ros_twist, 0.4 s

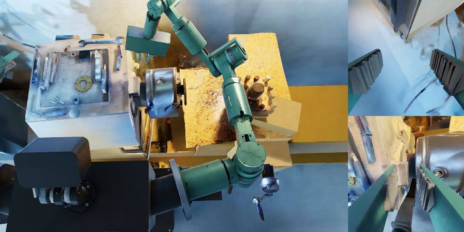R 482 -118 393, 1 22 -98, -8 -97 -22, 23. L 531 437 335, 84 -33 -44, -18 59 -79, 63. Camera -82 -213 1308, 33 -2 -94, -3 -100 1

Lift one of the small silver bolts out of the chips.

right_twist: {linear: {x: 0.081, y: -0.269, z: -0.028}, angular: {x: -0.14, y: -0.22, z: 1.47}}
right_gripper: {position: 0.022}
left_twist: {linear: {x: -0.013, y: -0.241, z: 0.066}, angular: {x: 0.20, y: 0.33, z: -0.93}}
left_gripper: {position: 0.054}
